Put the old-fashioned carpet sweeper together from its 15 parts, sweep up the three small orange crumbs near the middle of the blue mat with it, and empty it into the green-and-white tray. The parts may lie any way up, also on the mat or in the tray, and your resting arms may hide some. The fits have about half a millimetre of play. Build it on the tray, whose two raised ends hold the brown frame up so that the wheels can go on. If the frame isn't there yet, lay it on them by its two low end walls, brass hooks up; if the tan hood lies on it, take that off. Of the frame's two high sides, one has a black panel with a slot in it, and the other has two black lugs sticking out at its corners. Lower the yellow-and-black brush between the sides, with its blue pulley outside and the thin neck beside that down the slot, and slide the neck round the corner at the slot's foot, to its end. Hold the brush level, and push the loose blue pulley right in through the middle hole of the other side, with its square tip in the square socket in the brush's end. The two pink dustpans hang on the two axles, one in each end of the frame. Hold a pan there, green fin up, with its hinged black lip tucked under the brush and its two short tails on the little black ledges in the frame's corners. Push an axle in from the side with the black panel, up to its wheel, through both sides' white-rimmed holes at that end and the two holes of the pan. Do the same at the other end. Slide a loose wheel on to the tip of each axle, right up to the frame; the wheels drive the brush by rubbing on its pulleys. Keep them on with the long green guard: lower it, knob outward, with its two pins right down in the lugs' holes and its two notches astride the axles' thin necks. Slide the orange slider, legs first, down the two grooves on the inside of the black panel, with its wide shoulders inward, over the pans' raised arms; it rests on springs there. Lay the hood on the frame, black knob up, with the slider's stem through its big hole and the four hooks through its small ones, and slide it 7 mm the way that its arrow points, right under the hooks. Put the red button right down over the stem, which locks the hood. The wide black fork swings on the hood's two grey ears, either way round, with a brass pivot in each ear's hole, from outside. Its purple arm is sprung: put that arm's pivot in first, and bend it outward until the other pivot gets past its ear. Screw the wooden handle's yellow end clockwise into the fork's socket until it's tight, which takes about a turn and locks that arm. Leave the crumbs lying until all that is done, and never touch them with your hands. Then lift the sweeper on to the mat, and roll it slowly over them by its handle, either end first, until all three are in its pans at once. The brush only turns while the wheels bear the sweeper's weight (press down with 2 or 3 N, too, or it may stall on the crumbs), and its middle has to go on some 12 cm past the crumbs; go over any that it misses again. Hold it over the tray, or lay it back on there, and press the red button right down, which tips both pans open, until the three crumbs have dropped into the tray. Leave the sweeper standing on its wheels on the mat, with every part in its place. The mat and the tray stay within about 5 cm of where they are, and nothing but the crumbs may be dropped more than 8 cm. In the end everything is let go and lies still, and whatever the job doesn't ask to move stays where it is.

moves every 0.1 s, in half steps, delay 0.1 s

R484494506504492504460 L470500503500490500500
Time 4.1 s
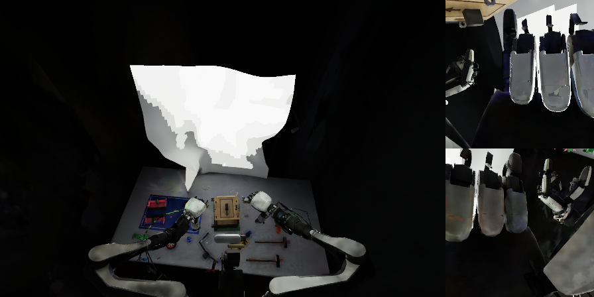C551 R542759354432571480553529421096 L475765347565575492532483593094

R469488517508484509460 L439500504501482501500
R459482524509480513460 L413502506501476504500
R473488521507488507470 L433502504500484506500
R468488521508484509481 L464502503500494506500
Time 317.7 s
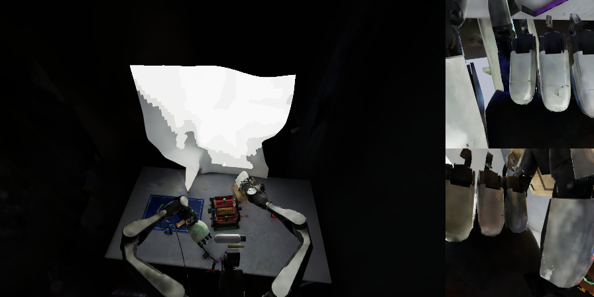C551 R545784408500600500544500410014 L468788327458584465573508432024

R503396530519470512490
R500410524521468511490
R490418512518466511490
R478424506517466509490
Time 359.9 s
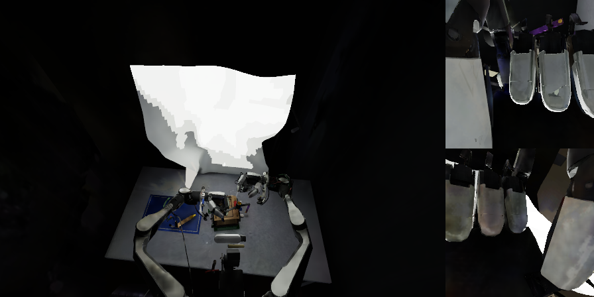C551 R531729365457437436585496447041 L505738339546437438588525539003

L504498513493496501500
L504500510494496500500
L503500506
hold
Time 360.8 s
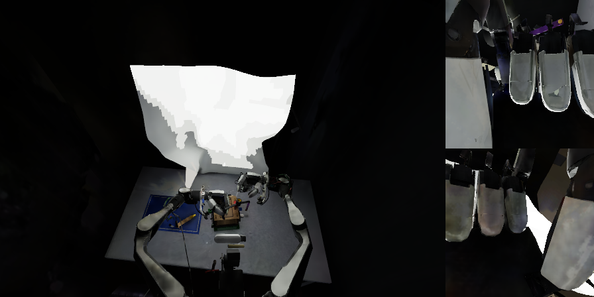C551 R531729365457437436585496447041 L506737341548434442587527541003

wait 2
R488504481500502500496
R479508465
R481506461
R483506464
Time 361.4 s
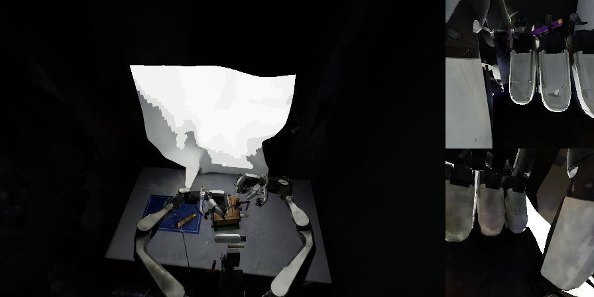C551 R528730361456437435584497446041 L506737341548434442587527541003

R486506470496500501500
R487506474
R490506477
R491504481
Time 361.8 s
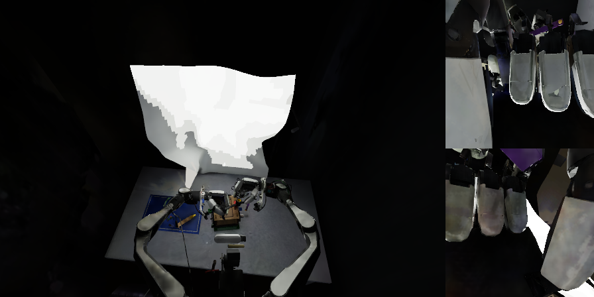C551 R525731357457436436584497446041 L506737341548434442587527541003

R492502485
R494504487
R494504487
R492504485
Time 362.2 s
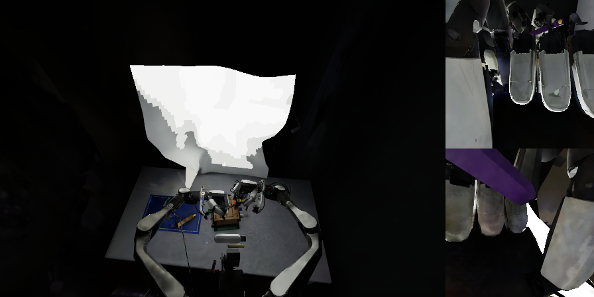C551 R524731354457436436584497446041 L506737341548434442587527541003

R496504490499500499461
R499502496499500499461
R501502499500502500475
R500502500500502500481
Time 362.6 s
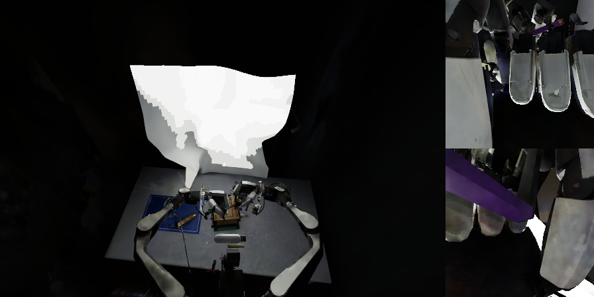C551 R523731353457436436584496446023 L506737341548434442587527541003

R500502500500500500481
R501502501499500499481
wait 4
L501500501500500500519
L501500501500500500519
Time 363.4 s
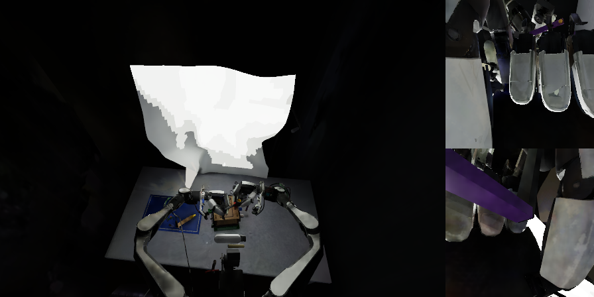C551 R523731353457436437584496446023 L506737341548434442587527541004

L500500500500500500513
L500500500501500501509
L500500500501500501506
L500500500500500500505
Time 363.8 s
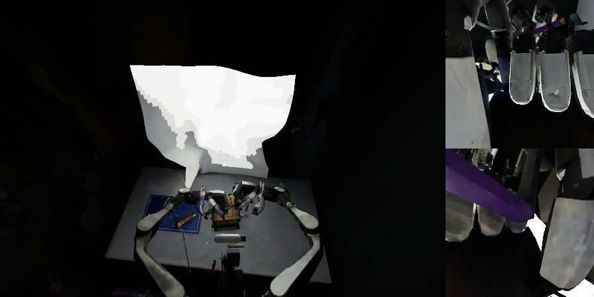C551 R523731353456436437584496446023 L506737342548434442587527541013

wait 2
L491498519
L483496535
L481498542503500500500
L490498528
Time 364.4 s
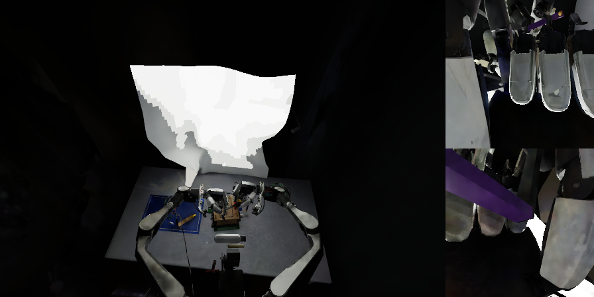C551 R523731353456436437584496446023 L503737345548434443587528541013

L495498521
L495498518
L493498520
L495498518
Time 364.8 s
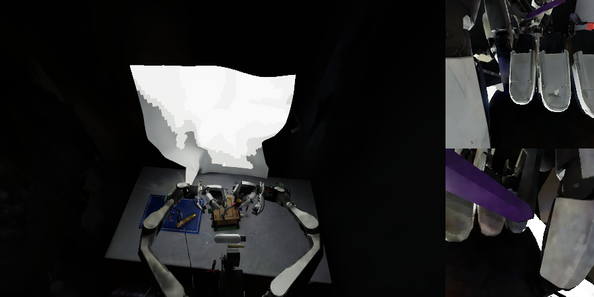C551 R523731353456436437584496446023 L502737349548434442587527541013

L495498515
L495498515
L495498515
L496500514
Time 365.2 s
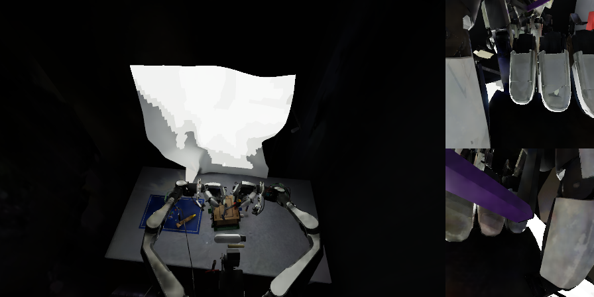C551 R523731353456436437584496446023 L500736352548434442587527541013

L501500507
hold
hold
hold
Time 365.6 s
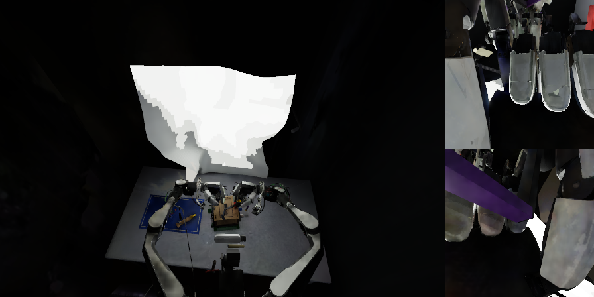C551 R523731353456436437584496446023 L500737354548434442587527541013

hold
hold
R491510511507512499490 L489518518502488509527
R483518523514522495490 L480536534505474517527
R479524527515526492490 L474548545506466524522
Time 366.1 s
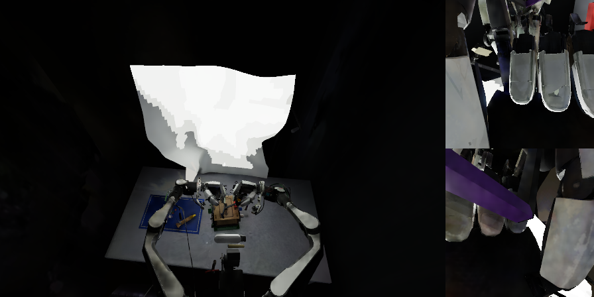C551 R522732355453439437581498441023 L500738355551436443585529544023

R480524526515526492490 L468554545504466529513
R480524526515526492490 L467556541504468529509
R479526524515526492490 L469558537506470527506
R479526524513526494490 L464560532504470529505
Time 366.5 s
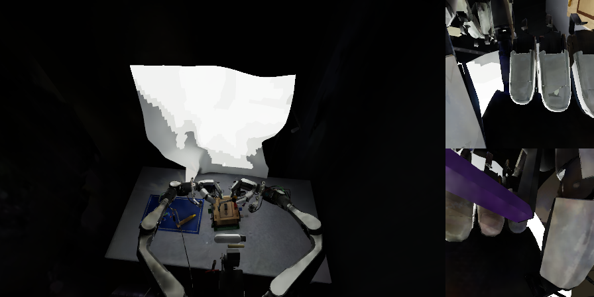C551 R518737361438449440568503427023 L496747364573448454567540562035

R479526522513526494490 L462562532504470529500
R487516509507514496490 L455562528504472529500
R494506497 L453562526506472530500
R499502496 L449562522504474531500
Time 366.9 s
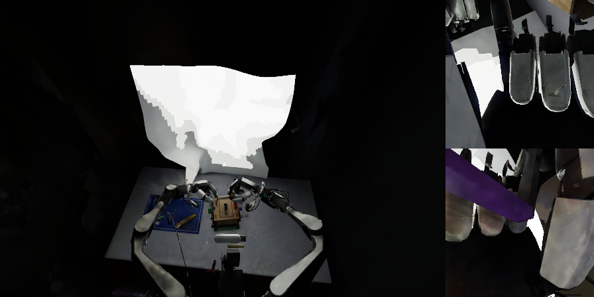C551 R515740365429455446558507419023 L489760371590467470543549576036

L447558519504474531500
L463538510503484521500
L462536505505484520500
L453544508504482526500
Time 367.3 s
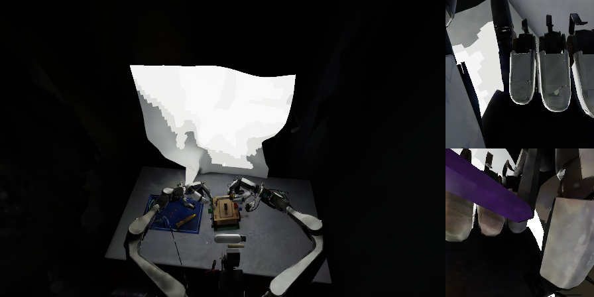C551 R515740365429455446558507419023 L481769374597483481525551582036

L464536503502486520500
L456534502503486521500
L448540502506482527500
L460532498505486520500
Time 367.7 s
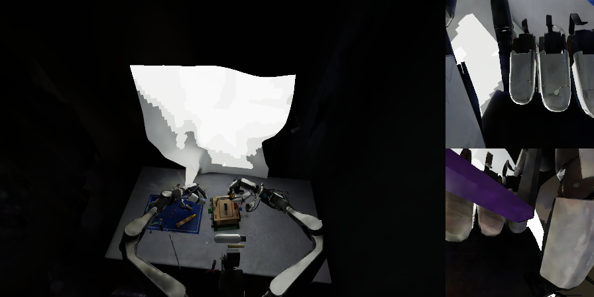C551 R515740365429455446558507419023 L475775375599496490510552585036

L453532496503486521500
L446536495504482526500
L434542490507482534500
L428538487505480536500
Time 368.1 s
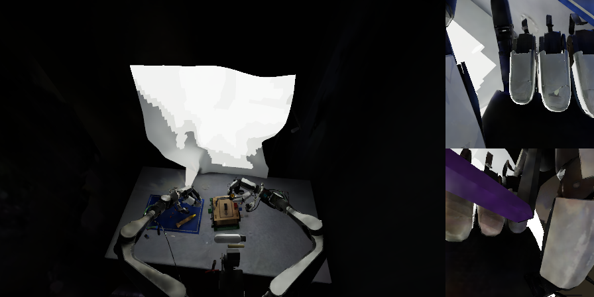C551 R515740365429455446558507419023 L466782375599513500493548587036

L429534481505482536500
L430532477504482537500
L433526471504484537500
L436522469505482536500
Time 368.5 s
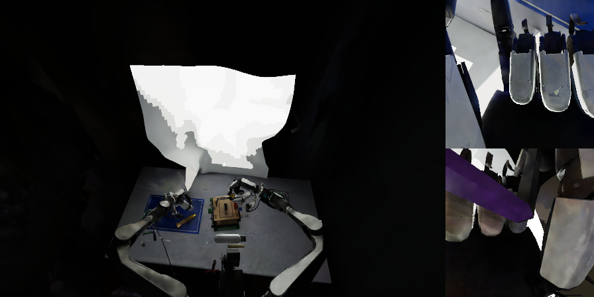C551 R515740365429455446558507419023 L452790372591539514470539587036

L438516462507486537500
L441512456507488540500
L448504452508488539500
L454500450507488537500
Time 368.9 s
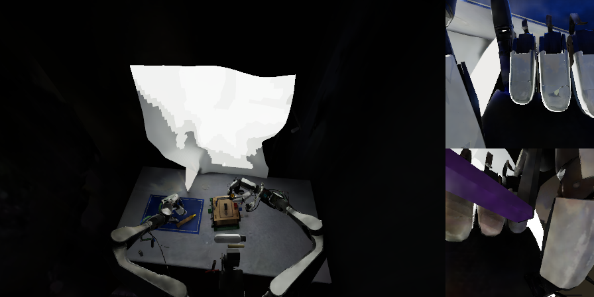C551 R515740365429455446558507419023 L442792366579557523455527585036

L464492443507490537500
L476488444510492534500
L488490460506496522500
L506496465504498513500
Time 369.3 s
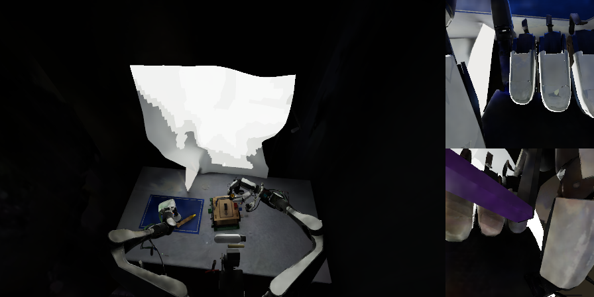C551 R515740365429455446558507419023 L436791358562572532446510583036

L515496472504500510500
L518498473502500509500
L518500475501500507500
L515500478
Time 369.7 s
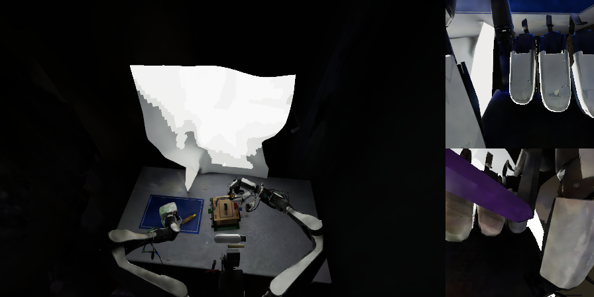C551 R515740365429455446558507419023 L438789353557575535444504583036

L514500482501502504500
L512500484
L511502485500500506500
L511502482500500506500
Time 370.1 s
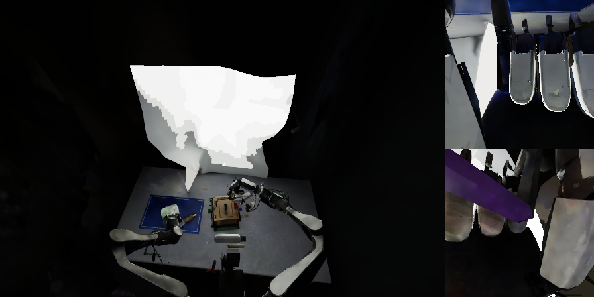C551 R515740365429455446558507419023 L440789351555576535445502583036

L510500488
L506502492
hold
hold
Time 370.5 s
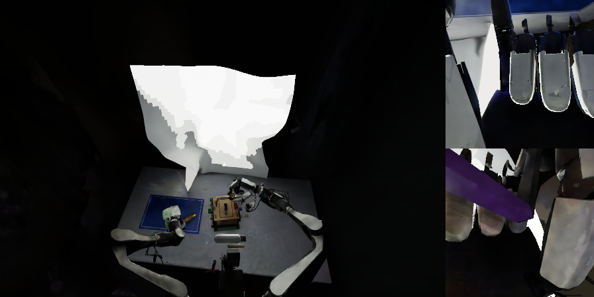C551 R515740365429455446558507419023 L442789349554577535445501583036

hold
L499518499501500501496
L499530499
L497538497
L497532497
L497526500
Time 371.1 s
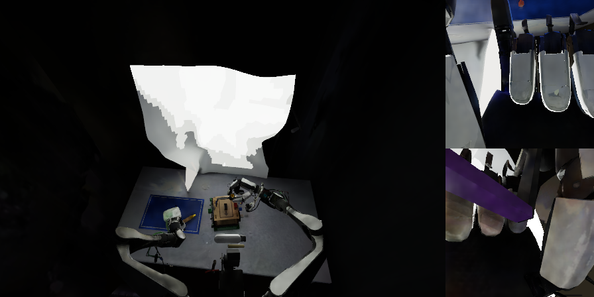C551 R515740365429455446558507419023 L442794349554577535445500583036

L497520500
L499518499
L499516499
L499518499
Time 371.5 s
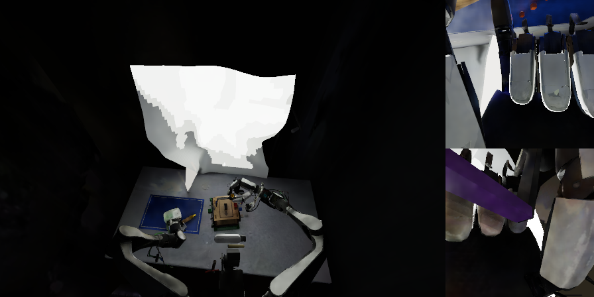C551 R515740365429455446558507419023 L441798349553577535445500584036

L497516500
L499510499499500501465
L497506500499500501465
L499504499500500500478
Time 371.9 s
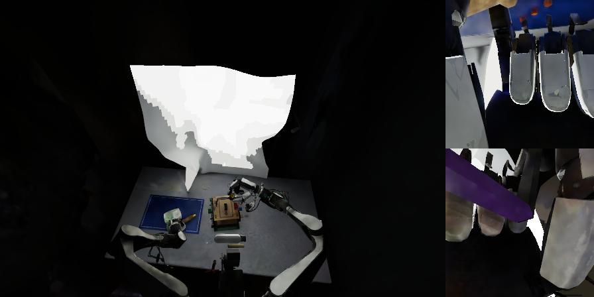C551 R515740365429455446558507419023 L441799349553577536445499584020

L500502500500500500487
L499502499500500500487
L500502497499500499487
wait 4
R497512500
R497522500
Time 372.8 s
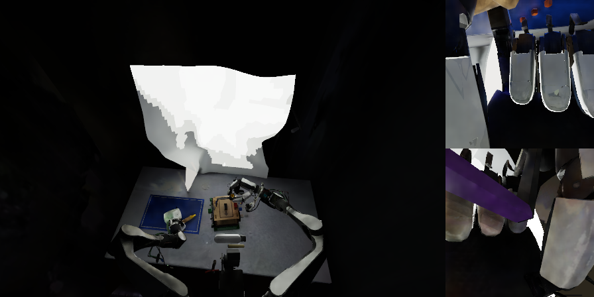C551 R515741364429455446558507419023 L441799349553577536445499584017

R497530500
R497528500
R497520500
R496516501
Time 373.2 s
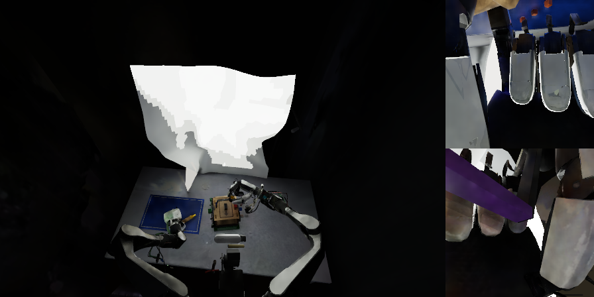C551 R515745364429455446558506419023 L441799349554576536445499584017

R496514501
R496514501
R492508500499498501490
R487502501
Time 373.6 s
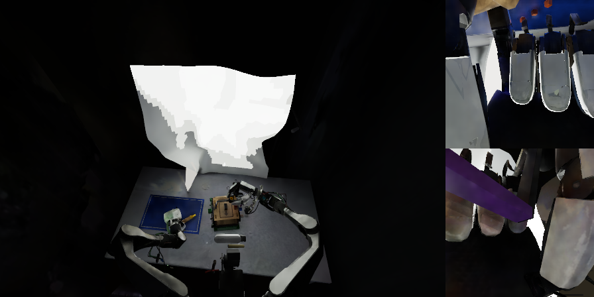C551 R514747364429455446558506419023 L441799349554576536445499584017

R487500501
R493500501
R496498501
R497498503
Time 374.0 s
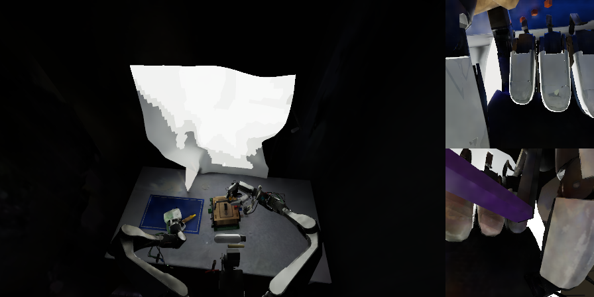C551 R513748364430454446559506419023 L441799349554576536445499584017

hold
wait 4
R496500498
R492500500
R489500499
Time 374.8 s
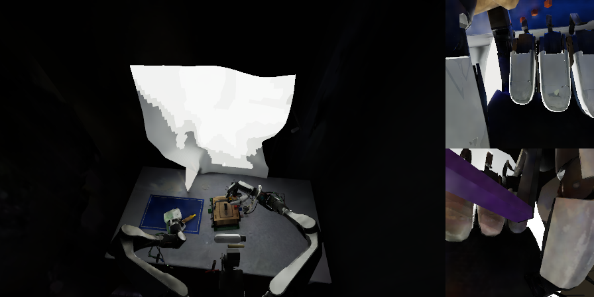C551 R513748364429455446558506419023 L441799349554576536445499584017

R489500499
R487500498501500499490
R486500496
R486500496500500497490
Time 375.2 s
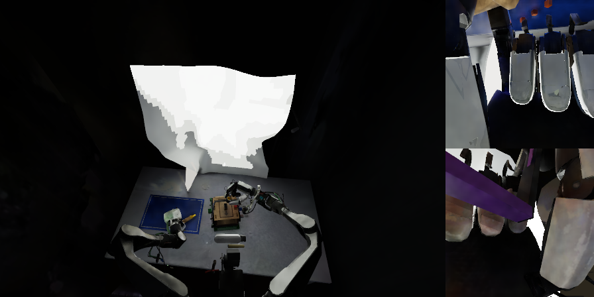C551 R511748364429456445558506419023 L441799349554576536445499584017

R486502496
R486502496
R487502495500500497490
R489502497
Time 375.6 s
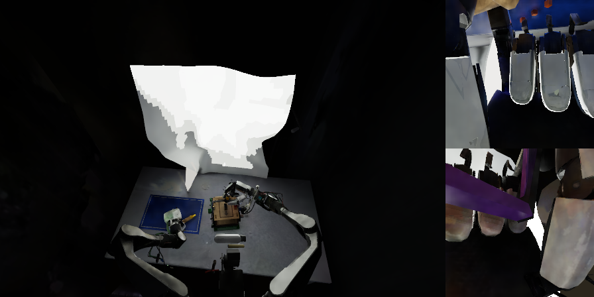C551 R509748364428457445558506419023 L441799349554576536445499584017

R494500497
hold
hold
hold
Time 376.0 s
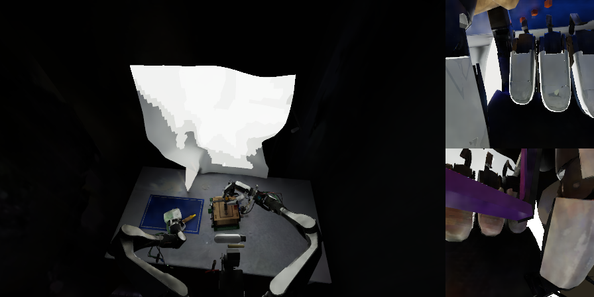C551 R508748364428457446558505419023 L441799349554576536445499584017

hold
R497502497500500497490
R497502500500500494490
R496502501500500494490
R494502503500500494490
R493504501500500492490
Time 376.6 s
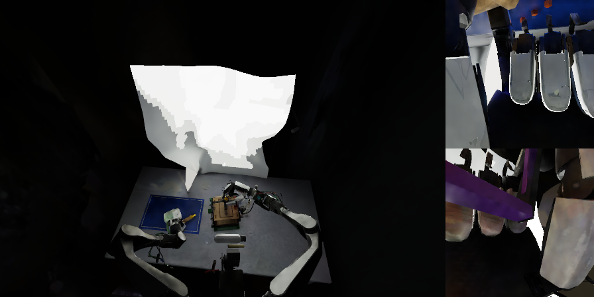C551 R507749364427460445559503419023 L441799349554576536445499584017

R493504501502500490490
R493504501502502490490
R493504501502502490490
R497502500500500494490
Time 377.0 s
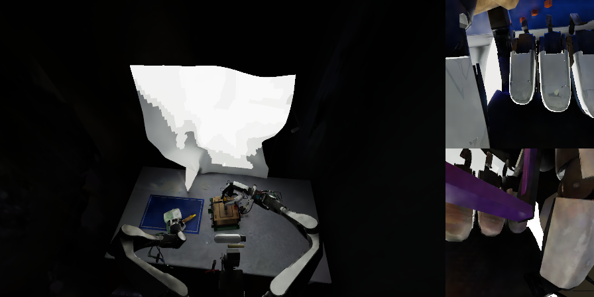C551 R506750364424466445559500419023 L441799349554576536445499584017

hold
hold
hold
R506500503
R511500503
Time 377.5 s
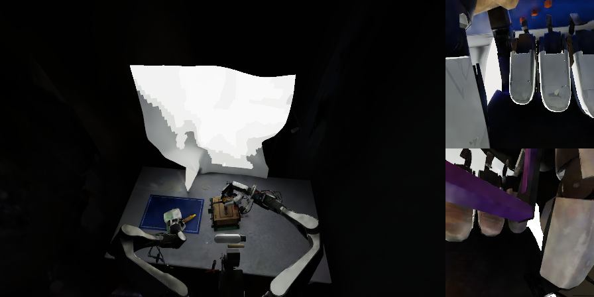C551 R505750363424467445559500419023 L441799349554576536445499584017

R511500503
R513502502497500500490
R515502502
R511502501
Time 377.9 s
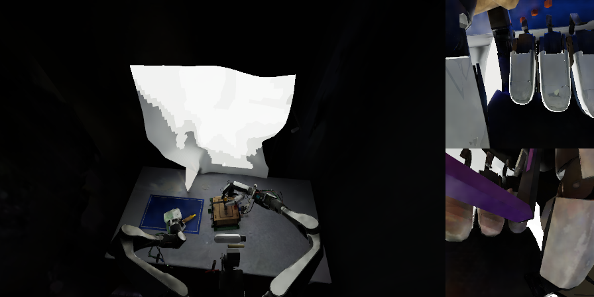C551 R507750364424466445559499419023 L441799349554576536445499584017

R506500500
hold
hold
L500460500
L500420500500500503490
